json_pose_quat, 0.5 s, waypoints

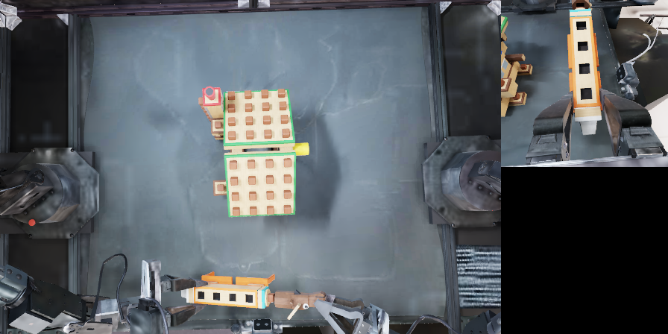R -203 -98 210, 39 88 -27, -1 -29 -96, 21. L -202 120 143, -1 -90 -45, -100 0 2, 31. Camera -8 15 856, 7 1 -100, -3 -100 -1
{"right": {"position": [-0.203, -0.098, 0.210], "rotation": [0.585, -0.786, 0.121, -0.158], "gripper": 0.021}, "left": {"position": [-0.202, 0.120, 0.143], "rotation": [0.378, 0.603, -0.599, 0.367], "gripper": 0.031}}

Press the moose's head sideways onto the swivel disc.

{"right": {"position": [-0.203, -0.090, 0.208], "rotation": [0.583, -0.788, 0.120, -0.155], "gripper": 0.000}, "left": {"position": [-0.202, 0.120, 0.144], "rotation": [0.379, 0.602, -0.600, 0.367], "gripper": 0.000}}
